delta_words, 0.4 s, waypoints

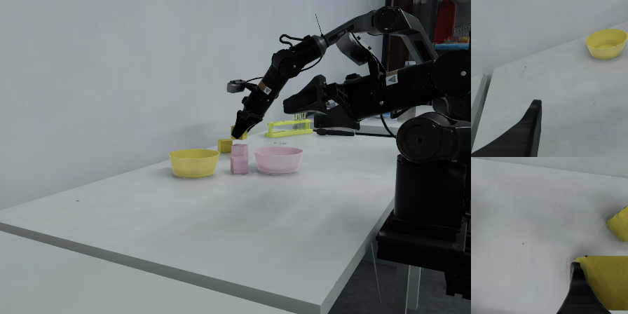R 9 175 1179, -52 83 21, 36 -1 93, 33. L 115 73 710, -82 28 50, 57 30 76, 100. Camera 245, 0 20 98, 100 0 0

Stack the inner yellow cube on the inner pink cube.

R left 1 down 16 away 1 cw 1 tipright 1 close 33 L right 0
